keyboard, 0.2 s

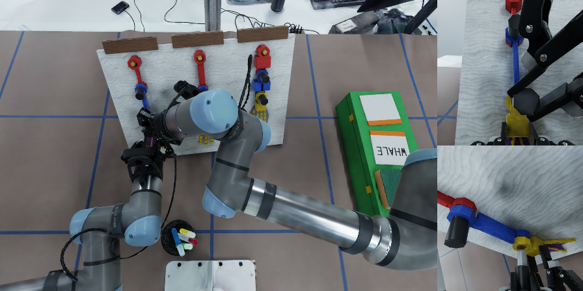R -182 613 267, -61 77 20, 70 63 -34, 21. L -193 684 283, -11 37 92, 99 0 12, 30. Camera 797, 1 94 35, 100 -2 0

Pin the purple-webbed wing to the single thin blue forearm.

R> d1 r1 x15 L> x16
